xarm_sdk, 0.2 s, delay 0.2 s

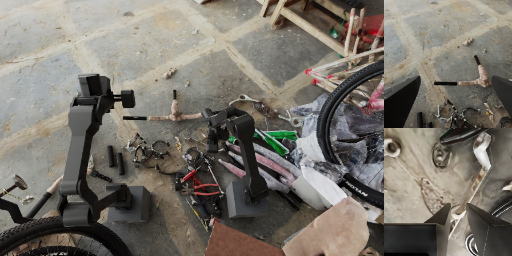R 329 -143 48, -1 0 -100, -99 12 1, 15. L 350 269 486, 77 1 -63, 0 -100 -1, 86. Camera -132 -4 1119, 46 -3 -89, -5 -100 1
right.set_servo_cartesian([329.2, -142.8, 48.2, 179.7, -0.1, -96.7])
right.set_gripper_position(151)
left.set_servo_cartesian([349.8, 268.8, 486.3, -179.2, -50.7, -0.5])
left.set_gripper_position(850)

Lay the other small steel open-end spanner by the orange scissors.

right.set_servo_cartesian([370.6, -190.3, 37.1, 179.5, 0.2, -127.2])
right.set_gripper_position(0)
left.set_servo_cartesian([349.6, 268.8, 486.5, -179.2, -50.7, -0.5])
